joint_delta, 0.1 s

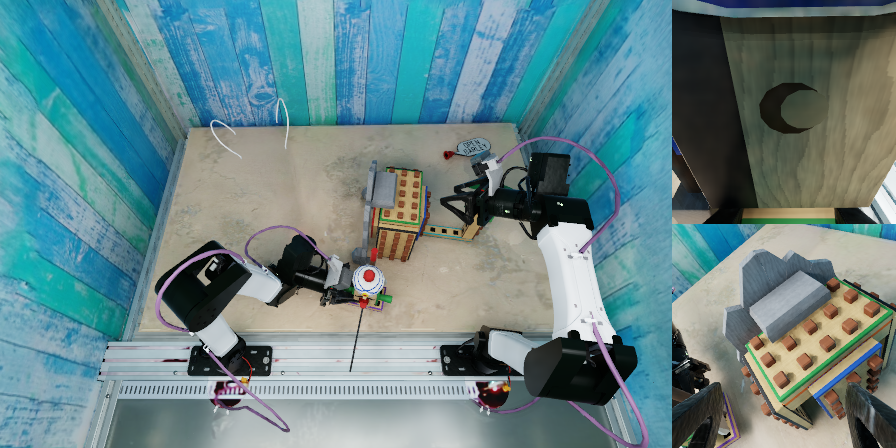R joints -7 67 66 -50 -53 -24, 290 -207 282, 48 74 -46, 70 -65 -31, 60. L joints -42 95 23 46 60 22, 140 -15 88, -24 -94 -23, -97 24 3, 31. Camera -152 25 943, 49 2 -87, 0 -100 -2

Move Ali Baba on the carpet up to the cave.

R500500500500500500501 L500491502497510507469
